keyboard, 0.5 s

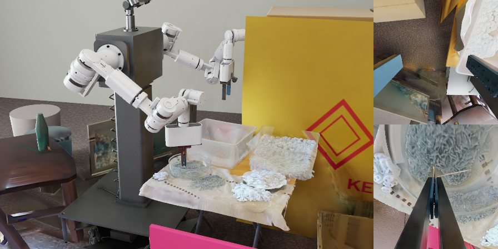R -14 826 1760, 0 100 0, 98 0 20, 0. L 214 644 2231, -1 100 0, -32 0 -95, 94. Camera 890, 0 34 94, 100 0 0

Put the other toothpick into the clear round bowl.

R> d10 f26 w19 q1 z13
